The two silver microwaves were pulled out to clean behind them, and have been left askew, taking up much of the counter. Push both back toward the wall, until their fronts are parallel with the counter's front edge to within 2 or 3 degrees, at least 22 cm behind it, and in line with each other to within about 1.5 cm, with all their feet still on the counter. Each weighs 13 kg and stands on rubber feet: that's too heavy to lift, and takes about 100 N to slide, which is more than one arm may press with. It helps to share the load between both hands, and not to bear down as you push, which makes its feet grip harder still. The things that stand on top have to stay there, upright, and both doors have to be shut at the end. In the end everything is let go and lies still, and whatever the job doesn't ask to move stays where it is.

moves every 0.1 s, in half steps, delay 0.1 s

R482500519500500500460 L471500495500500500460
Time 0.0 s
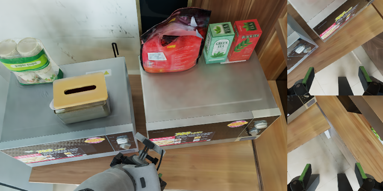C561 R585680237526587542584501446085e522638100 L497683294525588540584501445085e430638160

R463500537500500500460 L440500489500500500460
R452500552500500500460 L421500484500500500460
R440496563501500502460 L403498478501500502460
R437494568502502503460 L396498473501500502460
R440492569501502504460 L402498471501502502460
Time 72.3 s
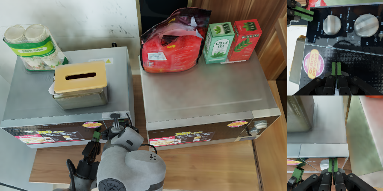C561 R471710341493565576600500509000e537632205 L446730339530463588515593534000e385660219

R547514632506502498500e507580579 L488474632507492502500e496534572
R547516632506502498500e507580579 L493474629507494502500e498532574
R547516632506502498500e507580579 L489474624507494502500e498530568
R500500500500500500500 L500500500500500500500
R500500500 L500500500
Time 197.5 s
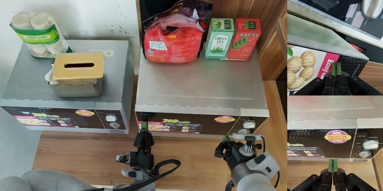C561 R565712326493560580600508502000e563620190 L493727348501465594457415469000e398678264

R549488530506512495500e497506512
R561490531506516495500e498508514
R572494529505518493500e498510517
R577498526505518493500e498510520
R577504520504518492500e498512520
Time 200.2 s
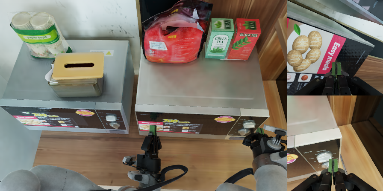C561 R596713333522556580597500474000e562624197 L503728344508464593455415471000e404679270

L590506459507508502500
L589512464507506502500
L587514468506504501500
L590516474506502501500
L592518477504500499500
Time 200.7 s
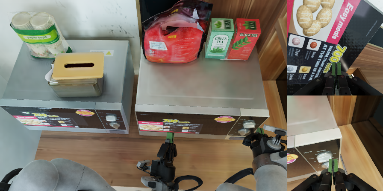C561 R596713333522556580597500474000e562624197 L520728336516462591453416473000e413683278

L592520480504500499500e569578545
L595520488e576574544
L597520494504498499500
L596522498
L596522508499494498500
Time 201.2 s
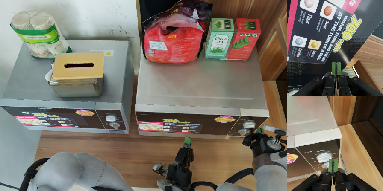C561 R596713333522556580597500474000e562624197 L538730332521458589451417472000e427691287

L595520513496492498500e592550529
L592518519496492498500e595540526
L590512520496492498500
L584508522495494497500
L568510525495492497500e573524511
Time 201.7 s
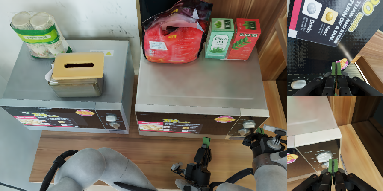C561 R596713333522556580597500474000e562624197 L556731332521457588450418472000e444694292

L551516526493492495500e562522507
L539518523493492495500
L532516521495494497500
L523514520493494498500
L516516520493494498500
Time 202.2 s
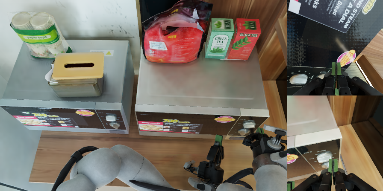C561 R596713333522556580597500474000e562624197 L566729334519457588448419472000e455694294

L513520520493494498500e517520499
L515522519492494499500e517520499
L517522517492494499500
L515518516494494499500
L508520514494494499500
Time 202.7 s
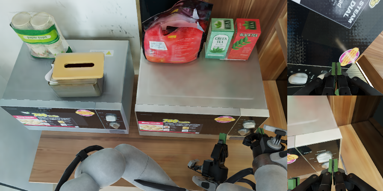C561 R596713333522556580597500474000e562624197 L570728336518457588447420472000e459694294

L501522514493494501500
L496524514493494501500
L493524513493494501500
L493524513493494501500
L494524512493494501500
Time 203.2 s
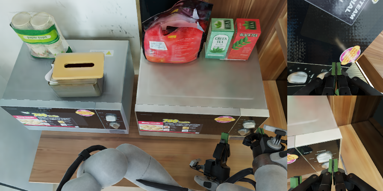C561 R596713333522556580597500474000e562624197 L571728336518457588447420472000e460694294

L495522509493496501500
L495518507494496499500
L497512505
L498506504
hold
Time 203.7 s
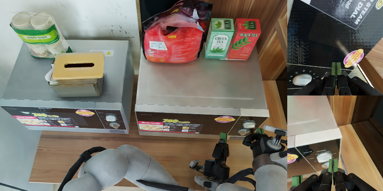C561 R596713333522556580597500474000e562624197 L570731337516459590447420473000e460697294

L498496501
L499496498
L500496497
L502496496
L502496496
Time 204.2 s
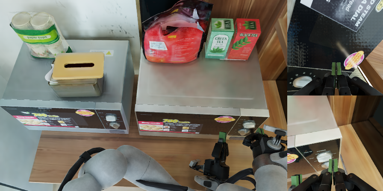C561 R596713333522556580597500474000e562624197 L570731338514460590447420473000e460698294

L502498496
L502498496
L502496496
L500496497
L500496497
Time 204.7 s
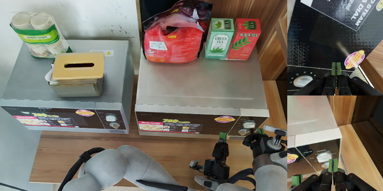C561 R596713333522556580597500474000e562624197 L570732338515460590447419473000e460698294

L499496498
L499496498
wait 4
R503500520 L502498509
R501500543497500500500 L499496518502502503500
R498500548 L496496527
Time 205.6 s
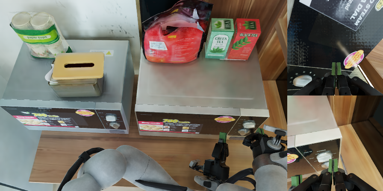C561 R596713333522556580597500474000e562624197 L570731337515460590447419473000e459697294

R496502552 L494496531
R499506547 L493496529
R504510540 L494498525
R509512534 L496498521
R509510531 L497500518
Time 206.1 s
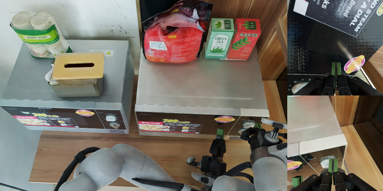C561 R595712337521557579597501474000e560625199 L568731341516460590449418473000e456696294

R509510531 L497500518
R508510532 L495500519
R509502547505498496500 L489498537502498496500
R510496561507498497500 L483496555502496496500
R512492570509498495500 L478496569501494494500
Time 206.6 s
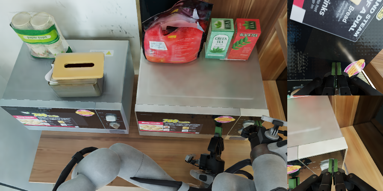C561 R595711340521556580596501474000e560626200 L567731343516460590450418472000e455696294

R508492578512498496500 L468494587501492494500
R500500500500500500500 L500500500500500500500
hold
R499502493 L502500490
L502500490
